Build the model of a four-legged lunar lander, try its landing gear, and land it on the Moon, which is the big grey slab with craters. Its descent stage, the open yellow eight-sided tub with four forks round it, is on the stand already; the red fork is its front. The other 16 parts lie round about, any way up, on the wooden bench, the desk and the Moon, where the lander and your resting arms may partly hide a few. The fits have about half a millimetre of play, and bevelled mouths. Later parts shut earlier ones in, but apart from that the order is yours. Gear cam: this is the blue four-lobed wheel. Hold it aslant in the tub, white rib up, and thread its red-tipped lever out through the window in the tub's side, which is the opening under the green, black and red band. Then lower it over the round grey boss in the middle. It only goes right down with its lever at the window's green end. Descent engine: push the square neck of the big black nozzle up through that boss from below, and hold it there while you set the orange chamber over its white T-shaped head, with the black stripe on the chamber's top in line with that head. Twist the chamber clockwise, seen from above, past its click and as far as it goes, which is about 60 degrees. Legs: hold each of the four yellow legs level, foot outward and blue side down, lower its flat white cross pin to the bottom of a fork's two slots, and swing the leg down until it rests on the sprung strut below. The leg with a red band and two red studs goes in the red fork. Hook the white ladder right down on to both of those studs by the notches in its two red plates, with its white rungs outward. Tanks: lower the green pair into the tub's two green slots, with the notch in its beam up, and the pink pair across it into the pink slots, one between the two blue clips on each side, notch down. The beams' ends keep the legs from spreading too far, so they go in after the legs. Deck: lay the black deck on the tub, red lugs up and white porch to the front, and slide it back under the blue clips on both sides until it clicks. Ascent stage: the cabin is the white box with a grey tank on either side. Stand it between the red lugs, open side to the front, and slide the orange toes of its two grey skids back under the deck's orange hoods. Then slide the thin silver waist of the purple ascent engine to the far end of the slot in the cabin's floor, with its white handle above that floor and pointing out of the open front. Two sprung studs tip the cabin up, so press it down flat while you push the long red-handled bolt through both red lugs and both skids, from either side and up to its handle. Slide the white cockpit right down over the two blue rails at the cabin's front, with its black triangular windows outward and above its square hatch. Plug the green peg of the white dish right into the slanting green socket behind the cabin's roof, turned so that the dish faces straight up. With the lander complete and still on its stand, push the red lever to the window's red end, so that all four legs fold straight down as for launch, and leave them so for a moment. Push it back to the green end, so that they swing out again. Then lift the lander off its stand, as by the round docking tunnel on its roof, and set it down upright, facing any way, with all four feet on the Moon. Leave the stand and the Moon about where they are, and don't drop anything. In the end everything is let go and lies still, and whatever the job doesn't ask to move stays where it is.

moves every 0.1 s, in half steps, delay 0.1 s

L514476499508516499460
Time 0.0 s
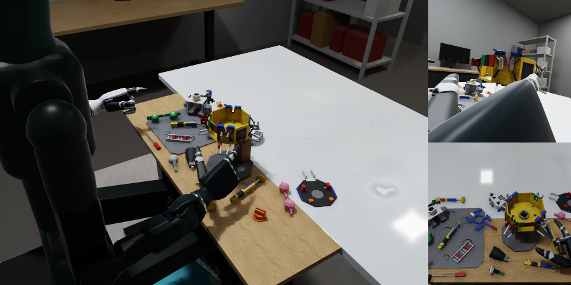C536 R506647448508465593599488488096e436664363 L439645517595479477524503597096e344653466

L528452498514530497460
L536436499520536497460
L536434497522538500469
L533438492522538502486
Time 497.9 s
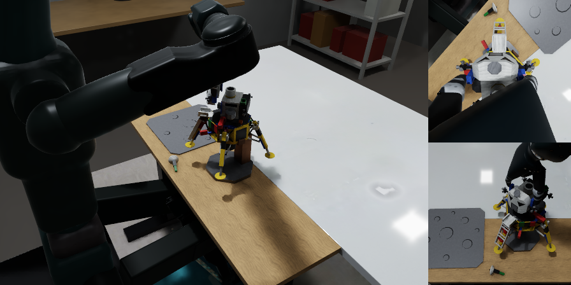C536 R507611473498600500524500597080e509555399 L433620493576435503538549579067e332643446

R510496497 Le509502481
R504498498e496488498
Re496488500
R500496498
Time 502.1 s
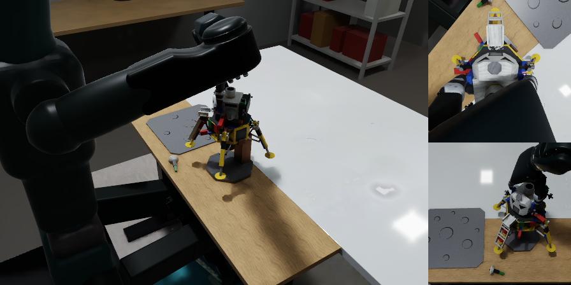C536 R511619472501600503525497597080e509555398 L433620493576435503538549579067e333643444

R500506498
hold
hold
hold
R500500500500500500518 L475506516
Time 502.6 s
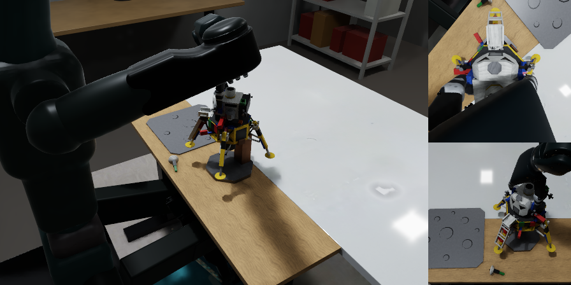C536 R511620472501600503525497597080e509556398 L433620493576435503538549579067e332643444

R500500500500500500518 L451514533498500502500
R500500500500500500513 L452520531499500508500
R498496502 L448514526501502508500
R500496502 L438506527e466468496
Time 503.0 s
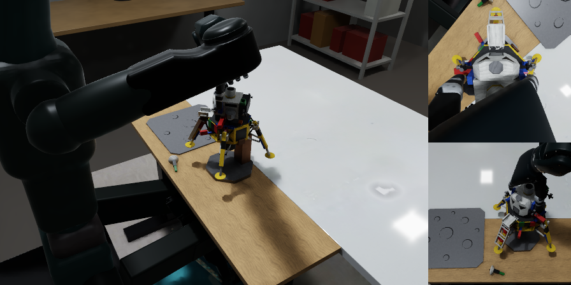C536 R511620472500600502525498597086e510556398 L425620498576435504539550577067e327639447

R500496502 L446506526e481476483
R498478504 L444502526502496502500
R498460506 L436492523
R498460506 L444494520502496500500
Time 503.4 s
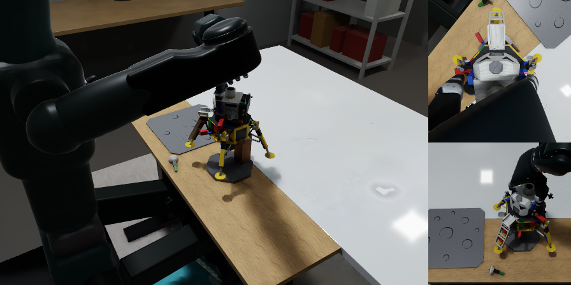C536 R511619472500600502525498597086e509555398 L414619502575434503540549577067e322634446

R475456512506496504500 L471502510e504496476
R449458514507492511500 L492506503e522512470
R449462512507492511500 L498502506
R445474508505492510500 L500500504
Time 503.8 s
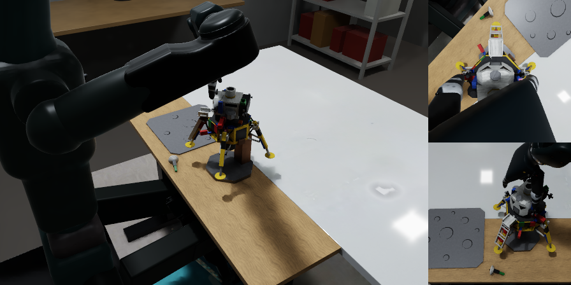C536 R503612474494600505521496598086e508552398 L408619504576435503538549579067e320632443

R437482505507492515500
R429482507507490517500 Le517512485
R449488506505492510500 Le519512483
R449490506505494510500
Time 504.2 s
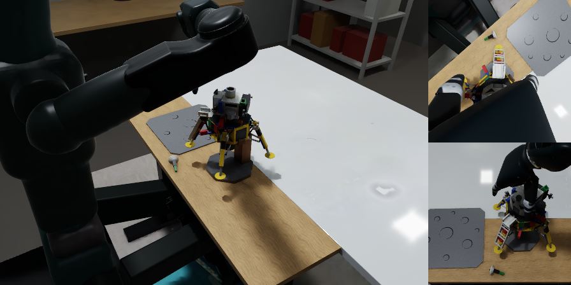C536 R492609475486599507517496598086e508551398 L409619504576435503538549578067e322633442

R433490505507494517500
R423490504507492519500
R446496502503494514500
R446500500503494514500 Le515508487
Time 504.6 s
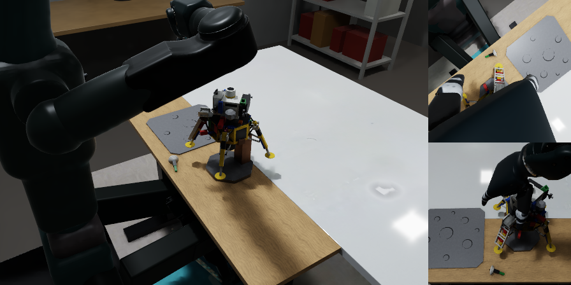C536 R481607475476597509514494599086e508551399 L408619504576435504538549579067e323634441

R432500499503496520500 Le515508487
R422500498502496522500
R444502500503496516500
R444506498501498516500e495494510
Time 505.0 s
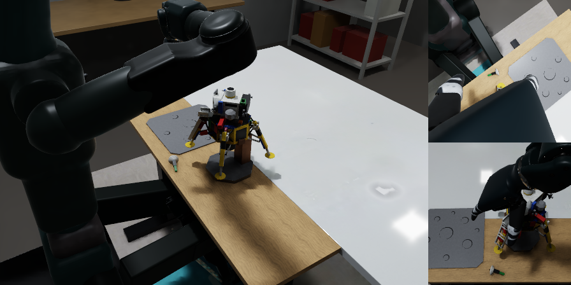C536 R469607474464593510512494599086e508553400 L408619504576435504538549579067e324634439

R432506497500500522500e493494512
R426504495500500522500
R448500498501500516500
R448508498501504520500
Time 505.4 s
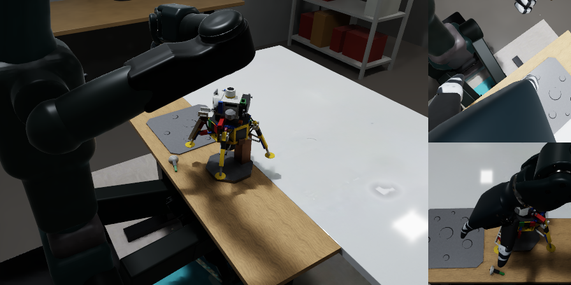C536 R457608473452587510514496599086e507553402 L408619504576435504538549579067e324635439

R436514499498510528500e477458514
R444510498499506518500
R448506504501510518500
R441520506496518526500
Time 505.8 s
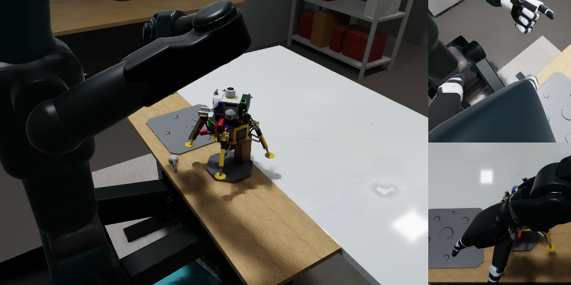C536 R446611473437577513521501598086e505550405 L408619504576435504538549578067e324635439

R453534507494524524500
R461538511494526522500
R475548512493528516500 Le508504495
R485554513491532513500e477510546 Le508504495
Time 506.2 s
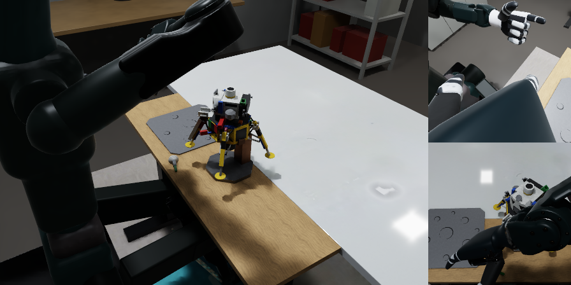C536 R438618475428565524540511591086e501549411 L408619504576435504538549578067e325635439

R495564512489532509500
R501566512491532507500
R510570507490532503500e485532545
R516574501488532499500e481530543
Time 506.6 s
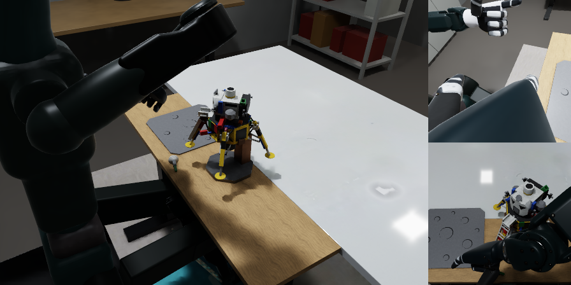C536 R440630478432563538561519577086e499553419 L408619504576435504538549578067e325635438

R508550503494520500500
R508548501494518498500
R524558498492526495500e477518536
R522558496492522493500e471512540
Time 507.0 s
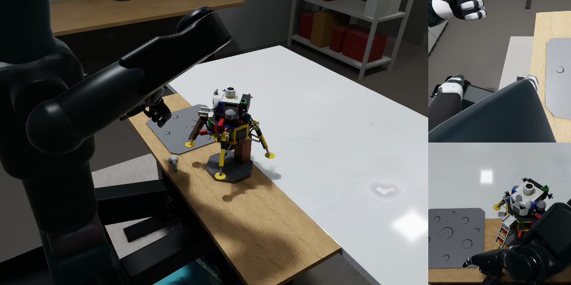C536 R445642477441567546575522563086e496558425 L408619504576435504538549578067e325635438

R522552498493518489500
R528552498495520488500
R531556494493522487500
R531558488491520487500e463518541
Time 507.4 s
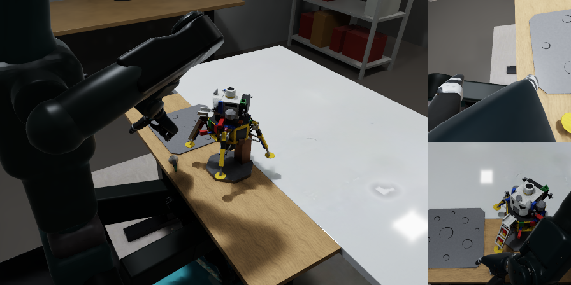C536 R452653476454573551585519549086e492562431 L408619504576435504538549578067e325635438

R535558487493520485500e454512547
R533548490495516482500
R529540494495512482500
R529538490493512485500
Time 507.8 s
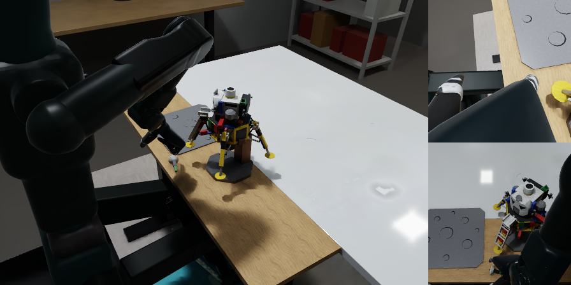C536 R460664472470580552593512535086e487566437 L408619504576435504538549578067e325635438

R527534490495512488500e459512533
R516520497499508492500e458498531
R508510505499502492500
R514508505499502490500
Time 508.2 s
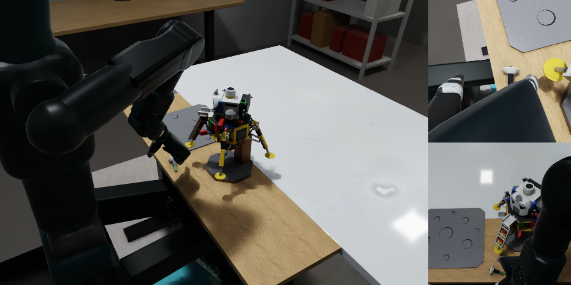C536 R465670469479584550596507528086e482569442 L408619504576435504538549578068e325635438

R522510500499506490500
R518510501499506492500
R510506501
R506508504
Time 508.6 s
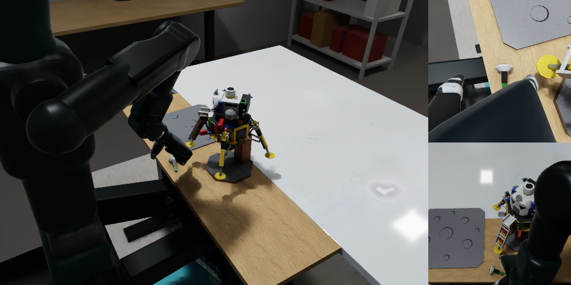C536 R468672469485586549597503525086e480570443 L408619504576435504538549578068e325635438

R508510507
R510514507500502496500e487510509
R508514507e487512511
R499510508
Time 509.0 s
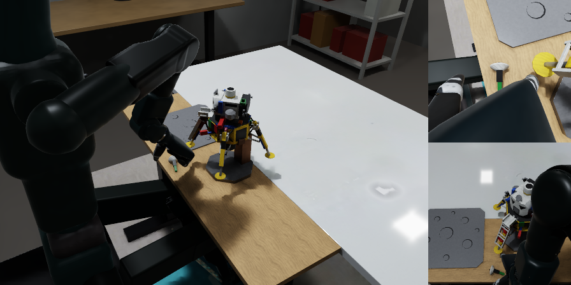C536 R470674469487586549597501524086e479572444 L408619504576435504538549578068e325635438

R498504506
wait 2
R502500504
R502500504
hold
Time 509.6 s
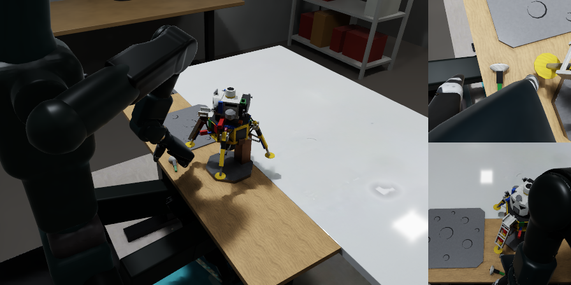C536 R469675470487586549597500524086e479573445 L408619504576435504538549578068e325635438

hold
hold
R500506502500502498460
R498510506500502498460
R495514508500500498464
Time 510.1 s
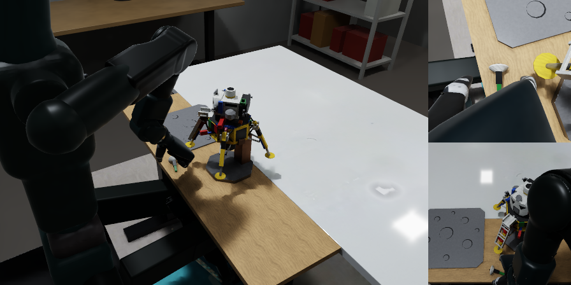C536 R469676470488586549597500523059e478574445 L408619504576435504538549578068e325635438

R497514508500500498483
R498514506498500498495
R498510502
R498510502
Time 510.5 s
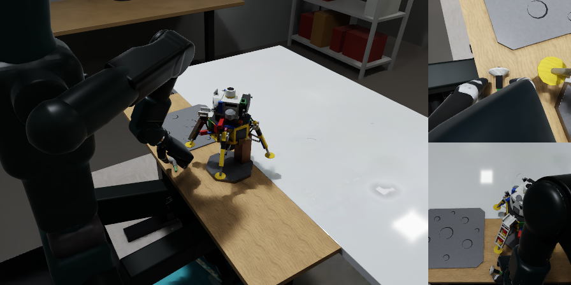C536 R469678472489586550597499523032e477576446 L408619504576435504538549578068e325635438

R500514504
R500516506
R498512504
R498506500
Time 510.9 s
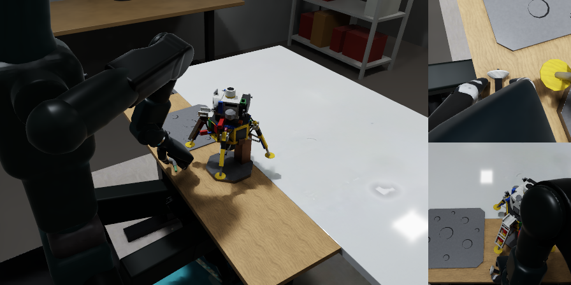C536 R469680474489586550597499523032e476578446 L408619504576435504538549578068e325635438

R500504498e508506497
R500502496e508504495
hold
R504498500
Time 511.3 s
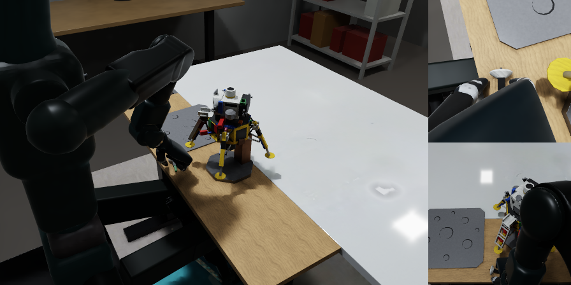C536 R468681473489587549597500523032e476579446 L408619504576435504538549578068e325635438

R504498502
hold
hold
R500500500500500500471
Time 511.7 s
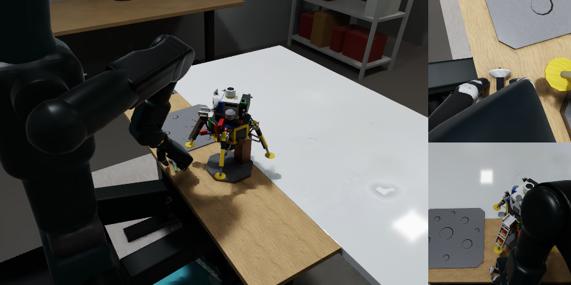C536 R468681473489587549597499523032e477579446 L408619504576435504538549578068e325635438

R500500500500500500471
hold
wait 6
R480472501502498502497
R460442501506496502497
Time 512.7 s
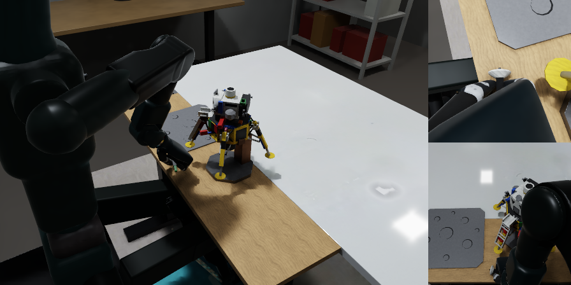C536 R468680473488586549597500523010e477578446 L408619504576435504538549578068e325635438

R467418488515488509497
R486406477523482516497
R517408459525488518497
R538412453527492520497
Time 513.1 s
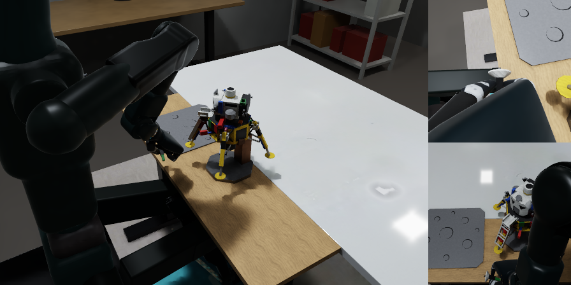C536 R459666471474578557593505536010e482570441 L408619504576435504538549578068e325635438

R552420446526496522497
R560426444528500524497e630484341
R569432441528506524497e628498309
R581440434526512526497
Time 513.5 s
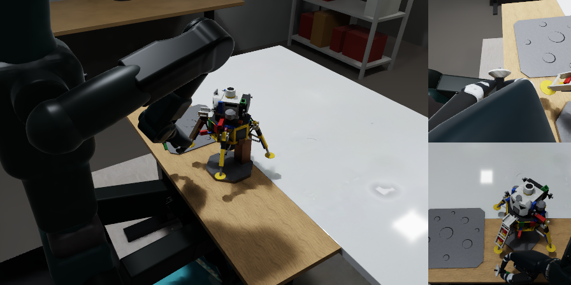C536 R464649463456560567587509548010e500563420 L408619504576435504538549578068e325635438

R585444434528516526497
R587442440530518526497e552510285
R586446442528520524497e530522288
R595450441530526522497
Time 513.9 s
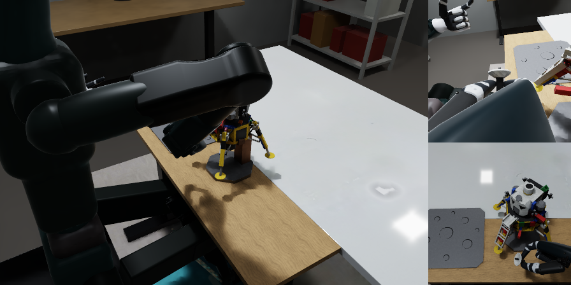C536 R476635452448532579585515550010e514565382 L408619504576435504538549578068e325635438

R590454444529528520497
R582456450529528518497
R573456457529528516497e475540372
R569462461527528514497e472548384
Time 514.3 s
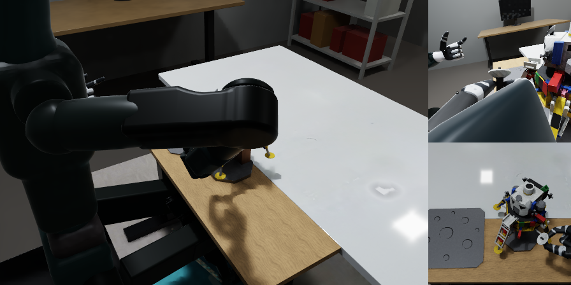C536 R489626445457510590590516541010e513568358 L408619504576435504538549578068e325635438

R569476457525532514497
R563482463523530512497
R558474478525528508497
R553474490526528506497e487554465
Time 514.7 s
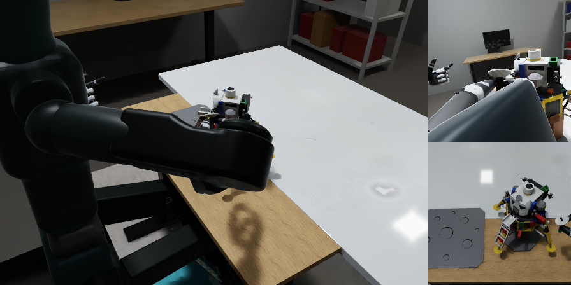C536 R501617440475489596595515527010e510575344 L408619504576435504538549578068e325635438

R548482496526530506497e492562477
R544494497522530506497
R537500511522528504497
R528492528524524500497e504582528
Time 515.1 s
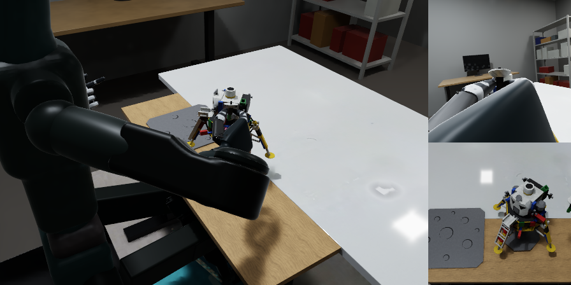C536 R513610439496470595599511507010e509585341 L408619504576435504538549578068e325635438

R517496539524522500497e501594536
R513510537522522502497
R503518536516518503497
R497518534516514503497e468622526
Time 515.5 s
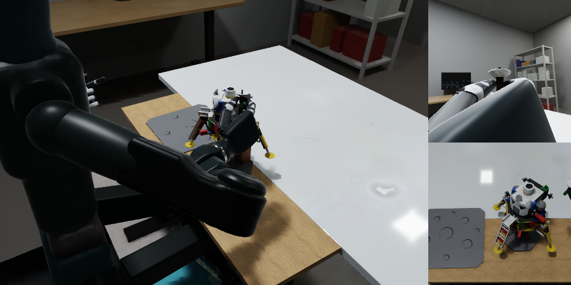C536 R520604446511452587599505489010e508603347 L408619504576435504538549578068e325635438

R498524528514514503497
R496532528510512505497
R492524521506504506497
R493514520506504504497
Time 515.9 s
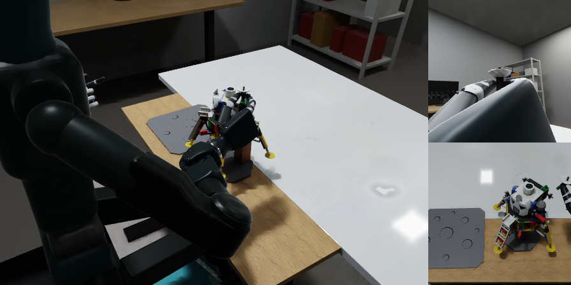C536 R520605450518445582598504481010e504618351 L408619504576435504538549578068e325635438

R497506518506506498497e470560522
R497504518508506499497e468560522
R493518520506506504497
R494516522506506502497
